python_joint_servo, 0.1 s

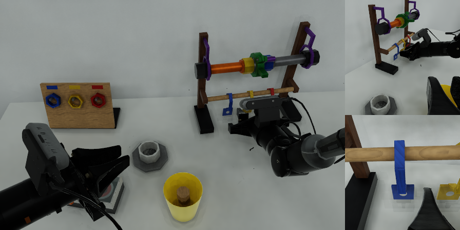R joints 20 136 -66 14 -47 -8, 544 -149 38, 94 13 -32, 13 -99 -1, 39. L joints 2 81 -21 64 -64 -33, 288 133 202, 61 -78 -17, -79 -61 0, 19. Camera 10 33 579, 70 2 -71, -1 -100 -4
right.servo_j([0.352, 2.378, -1.158, 0.251, -0.812, -0.131])
right.gripper.move(0.039)
left.servo_j([0.042, 1.422, -0.361, 1.120, -1.123, -0.569])
left.gripper.move(0.019)

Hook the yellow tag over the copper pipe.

right.servo_j([0.339, 2.405, -1.233, 0.262, -0.738, -0.155])
right.gripper.move(0.040)
left.gripper.move(0.020)
